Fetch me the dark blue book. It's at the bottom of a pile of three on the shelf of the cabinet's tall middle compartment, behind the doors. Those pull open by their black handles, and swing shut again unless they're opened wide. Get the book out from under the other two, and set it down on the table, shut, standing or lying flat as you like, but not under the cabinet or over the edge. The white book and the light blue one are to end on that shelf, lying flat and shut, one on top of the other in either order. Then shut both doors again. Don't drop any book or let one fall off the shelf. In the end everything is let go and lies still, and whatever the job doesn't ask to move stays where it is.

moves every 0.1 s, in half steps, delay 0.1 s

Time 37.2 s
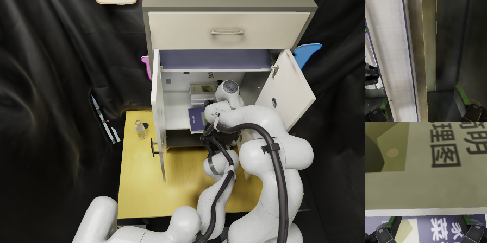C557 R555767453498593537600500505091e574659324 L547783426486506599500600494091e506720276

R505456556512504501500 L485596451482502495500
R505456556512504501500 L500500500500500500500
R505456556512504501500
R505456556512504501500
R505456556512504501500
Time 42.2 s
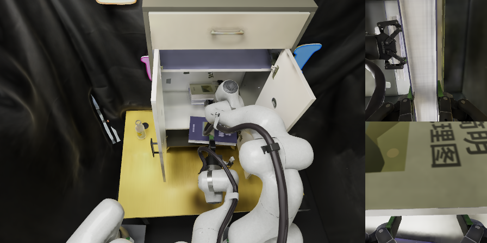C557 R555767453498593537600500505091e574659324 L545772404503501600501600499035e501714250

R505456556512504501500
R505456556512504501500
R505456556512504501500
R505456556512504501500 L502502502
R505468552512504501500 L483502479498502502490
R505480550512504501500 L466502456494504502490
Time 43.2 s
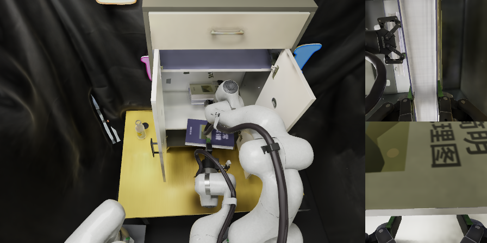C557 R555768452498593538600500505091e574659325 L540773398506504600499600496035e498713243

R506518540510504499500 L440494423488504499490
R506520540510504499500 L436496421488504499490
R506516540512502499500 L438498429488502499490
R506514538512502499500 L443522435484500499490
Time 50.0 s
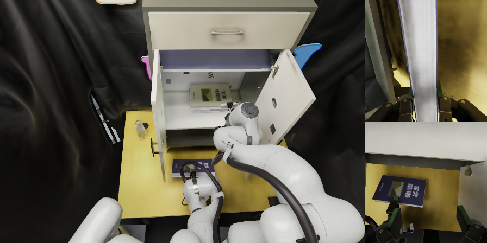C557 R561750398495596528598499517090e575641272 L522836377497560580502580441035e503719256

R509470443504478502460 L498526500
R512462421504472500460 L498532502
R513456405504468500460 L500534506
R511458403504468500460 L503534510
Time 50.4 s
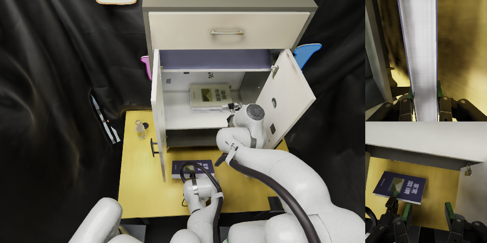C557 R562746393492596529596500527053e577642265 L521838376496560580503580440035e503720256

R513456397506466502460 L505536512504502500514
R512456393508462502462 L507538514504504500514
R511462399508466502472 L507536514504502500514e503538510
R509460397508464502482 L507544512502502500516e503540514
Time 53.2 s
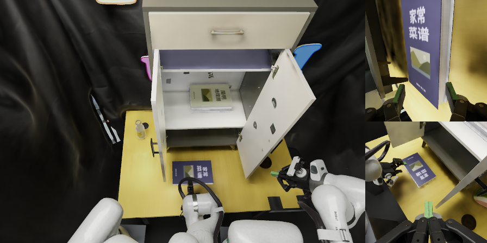C557 R606741339444569545550486585000e592690201 L517841358495558581504581442069e500710251

R545546520510492505500 L433466435494492506500
R534550534508492506500 L427464440498492506500
R530558542508490508500e596496537 L417460438500492506500
R524550537506490506500e584500532 L431472448500494506500
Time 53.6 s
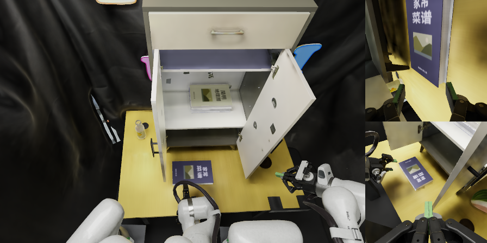C557 R613747341438563547550484585000e600690203 L509834352492558581505581442069e497700247

R516548541506492506500 L427472452504494504500
R508546548504494506500 L422470460508492502500
R503550554504494508500 L410466465512492501500e456490432
R500544544504494504500 L424474470510492499500e463498438
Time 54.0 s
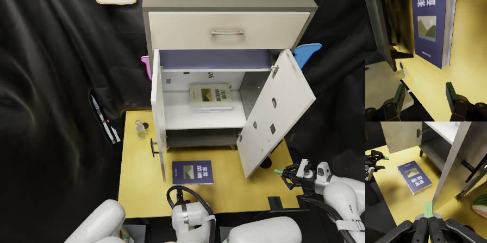C557 R615753347433557547549486586000e612690208 L499828346488554583505584446069e492694242

R499544548504494504500 L422474472512494499500
R499544550504496506500 L421472476514494497500
R497548554502496508500 L411468477518492497500
R496540544502496506500 L427476480514494495500
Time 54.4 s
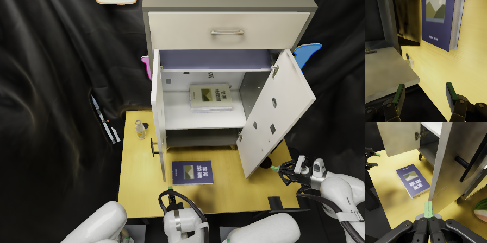C557 R614758353429553547548488587000e622691214 L488823344486548587506588452069e487692235

R495540550504496506500 L427472486514494497500
R493542554504496508500 L423470490516494497500
R491546561505496510500 L414464494520492497500e461512450
R492534546506496508500 L434478493514494497500e470514460
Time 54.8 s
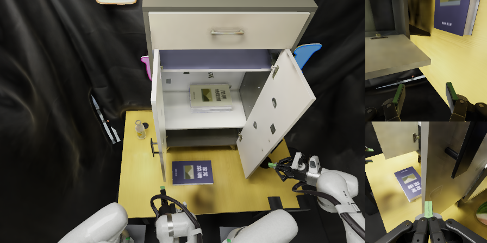C557 R614764360426550546548491587000e631693220 L477817343484540590508592461069e482691229

R491532553507496510500 L449474515514498499500
R491530557509496512500 L462470538514500499500
R489530557509498514500 L467468552514500501500
R488520545509498512500 L478466571514502501500
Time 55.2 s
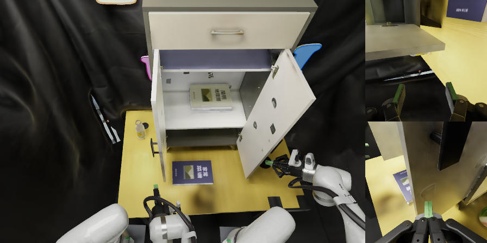C557 R614770366424547544547494588000e639696228 L469811345482533593508594468069e479692226

R490508533508498508500 L490470579514504503500
R493498520510500503500 L498478576512506503500
R495494512508500502500 L499492562508506502500
R492496508508500502500 L503500554504506502500
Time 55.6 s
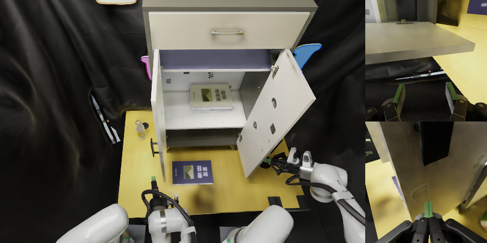C557 R613772370422544544547495588000e643699232 L466804355482526595506597475069e481696225

R490496509508500502500 L506504548502506502500
R490496507508500502500 L508506544
R492498506 L508508538502504502500
R492498502 L506510534
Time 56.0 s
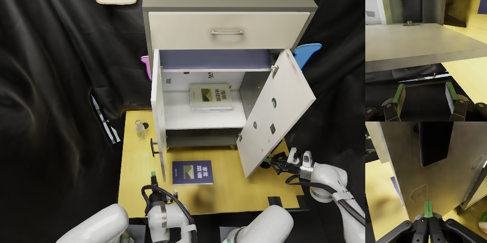C557 R613772371422543545546493588000e643700232 L466802361483523596505597478069e482701224

R494500500 L506512530
L506512530
L504512530498502500500
L503514528
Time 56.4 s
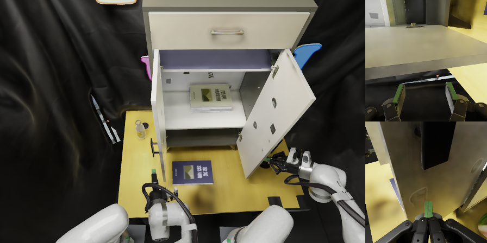C557 R612772371421542546547492588000e643701231 L467800363484521597504598480069e483704224

L501518522
L501520518
L503520514
L503520512
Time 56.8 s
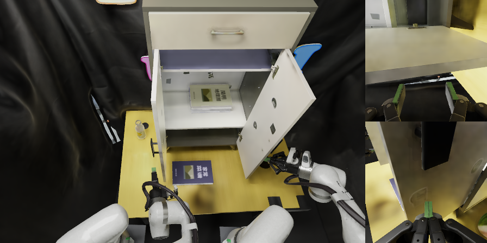C557 R612772371421542546547492588000e643701231 L467799365484520597504598480069e483706224

L503520510
L501520510
L501518510
L497512510
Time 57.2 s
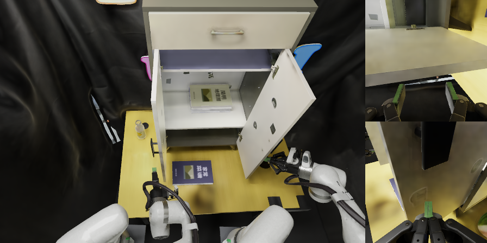C557 R612772371421542546547492588000e643701231 L467801365485522596505598479069e483708223

L496506508
L496504506
hold
hold
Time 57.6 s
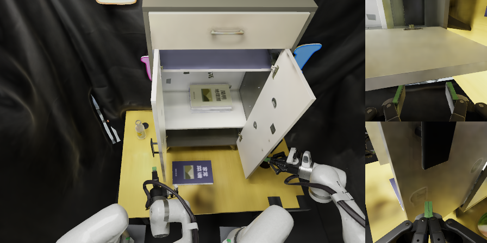C557 R612772371421542546547492588000e643701231 L467802367485522596504598479069e484712223

L500502496
L500502494
L498500494
L498500494
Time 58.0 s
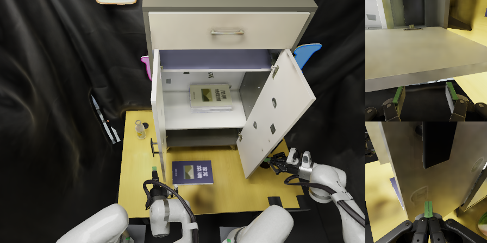C557 R612772371421542545547492588000e643701231 L467802367485522596504598479069e484713223

L498500494
L498500494
L498500494
L500500496
L498498496
hold
L498496498
L496496500
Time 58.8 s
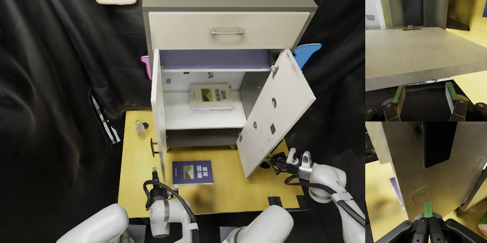C557 R612772371421542545547492588000e643701231 L467802367485522596504597478069e484712223

L496496500
L498496502
L500496502
L502496502
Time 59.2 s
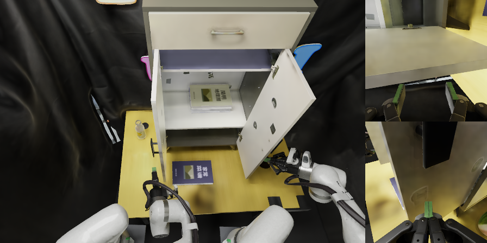C557 R612772371422542545547492588000e643701231 L467802366484522596504597478069e484712223

hold
hold
hold
hold
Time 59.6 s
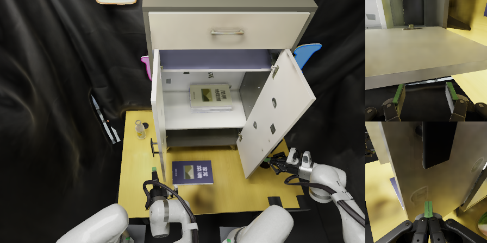C557 R612772371422542545547492588000e643701231 L467802367485522596504598479069e484712223

hold
R470500500
R440500499
R438500499
R426500498 L528500503502502502500
R420500496 L556500503502504502500
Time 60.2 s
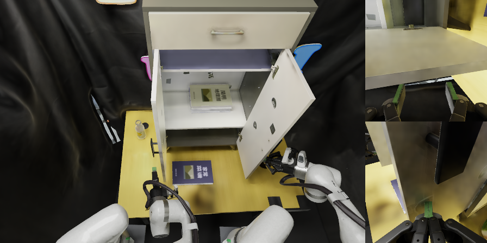C557 R606772371421541545546491589000e643701231 L467802367485522596504598479069e484711223

R426500494 L568502502
R418502498 L584504504498504500500
R416502502494504500500 L592504507498504500500
R422502504494504500500 L587502508
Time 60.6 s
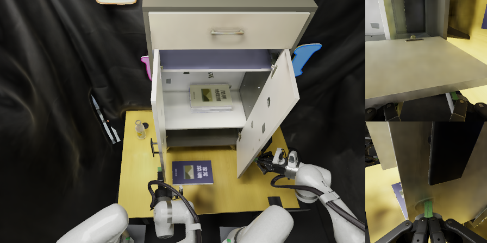C557 R594771371421541545545490588000e643700232 L476802367488521597503598480069e484709224

R417504512492502500500 L595502515498506500500
R415506520492502500500 L599504521500506500500e517508519
R421506524492502500500 L593504523500506502500
R419508530492502500500 L596504531500508502500
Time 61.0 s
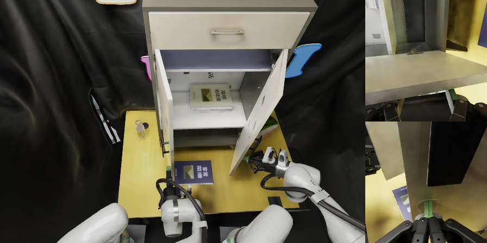C557 R583771373421541546546490588000e645700235 L488801368490522597504598479069e486706227

R420510536494502500500 L598504537500510502500
R430510536494502500500 L592504539500510502500
R430510542494502500500 L593506549502512504500
R430510548494502502500 L593508559502512506500
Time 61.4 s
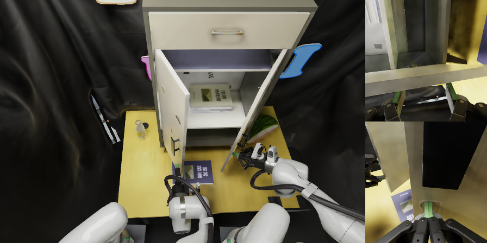C557 R571771378421541545545489588000e649699245 L500801372493522597504598478069e489706231

R436510547492504502500e531512599 L585512560502512506500
R458506536492502500540 L588514566500514506500e532578530
R481498529492502500540 L588516570500514506500e532582534
R503496522492504498540 L584516566498514506500
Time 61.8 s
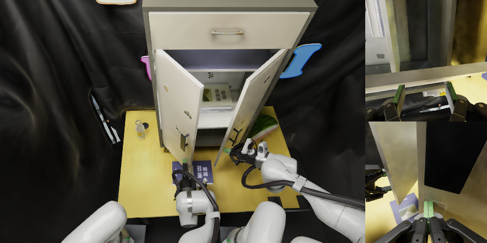C557 R561771383421542544545490589007e653699257 L510800379496521598504598479069e493709236

R538486504492506496540 L549514527498512506522
R558478489492506494540 L518512491496510506523
R569476476490504493540 L494510462496510506519
R567480472490502495540 L490504452496508506509
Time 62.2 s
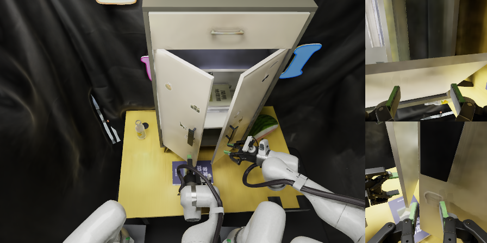C557 R565768384422544545546490588045e652698256 L515800384498522598503598478087e495713238

R557486471490502495540 L483500451496508504500
R541490476490500497532 L482498453496506502500
R531490480490500497522 L480498459
R523492485490500499513 L482498465
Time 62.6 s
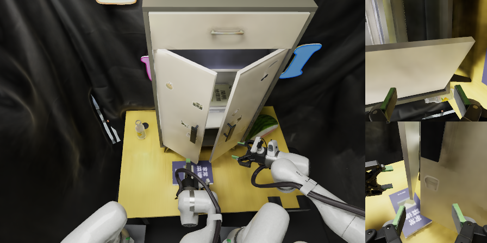C557 R573765381424547545546489588083e648695246 L513800378501522598500598478091e492713233

R521494487492500498500 L484500471
R519496489492500498500 L487500473494500498500
R519496489492502498500 L489502475494500498500
R522494491492502498500 L489502473494500498500
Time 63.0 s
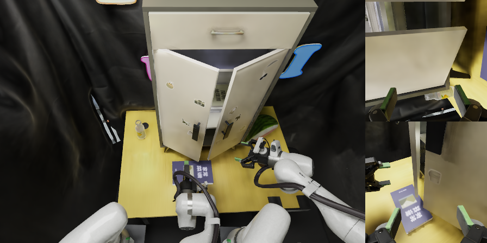C557 R576764379424548545545490588091e646693243 L511799375501522598499598478091e490712230

R522494491492502498500e493504480 L491500474494502498500
R516496491492500500500e495506486 L493500478
R512498495492500500500 L497502482
R508496498494500502500 L499502486
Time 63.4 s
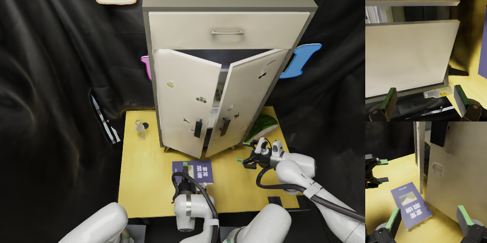C557 R578764378425550544545490588091e645693241 L509799373501523597499597477091e489710229

R506496500494502502500 L501504490
R506496502494502502500 L501504490
R506496502494502502500 L503504490
R506496502 L504502492
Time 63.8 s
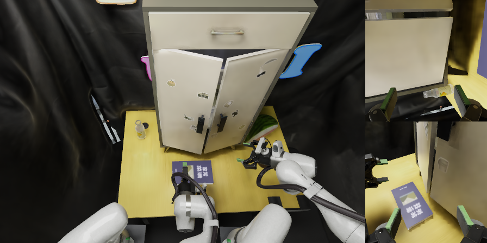C557 R578764377425550544546491588091e645693240 L509799372501524597499597476091e488710228

R504496502 L502500494
L502500498
hold
hold
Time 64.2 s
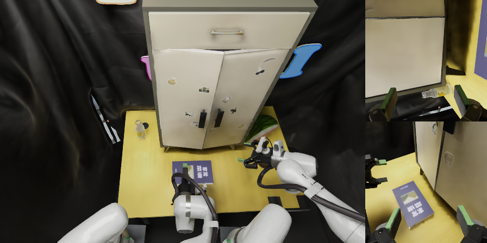C557 R579764378425551543546493588091e645693240 L509799371502525597500597475091e487710227

L500502504
L500502504
L500502504
L500502504
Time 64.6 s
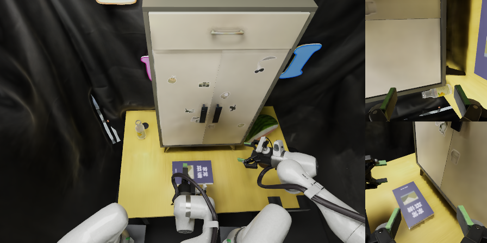C557 R578763378425550543546493588091e645693240 L509799371502525597500597475091e487710227

L500502504
hold
hold
L504502502
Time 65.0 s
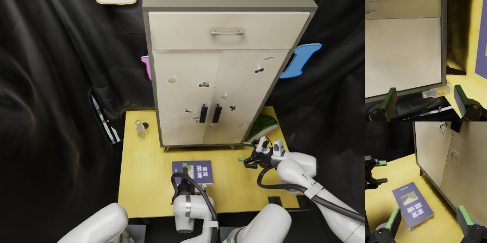C557 R578763378425550543546493588091e645693240 L509799371502525597500597475091e487711227

L504502500
L506502500
L504500500
hold
hold
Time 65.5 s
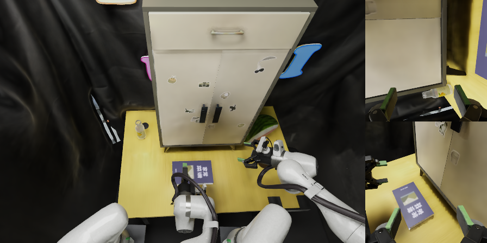C557 R578763378425550543546493588091e645693240 L509799371502525597500597475091e487711227

hold
hold
hold
hold
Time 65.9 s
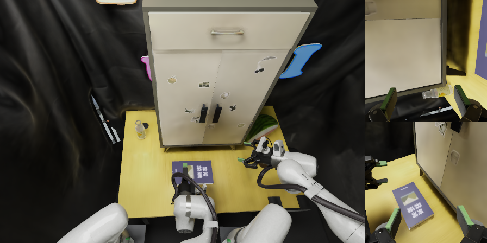C557 R578763378425550543546493588091e645693240 L509799371502525597500597475091e487711227

hold
hold
hold
hold
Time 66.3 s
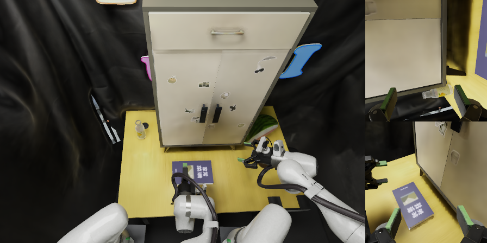C557 R578763378425550543546493588091e645693240 L509799371502525597500597475091e487711227

hold
hold
hold
hold
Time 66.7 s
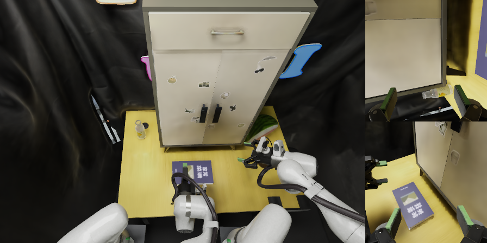C557 R578763378425550543546493588091e645693240 L509799371502525597500597475091e487711227

done
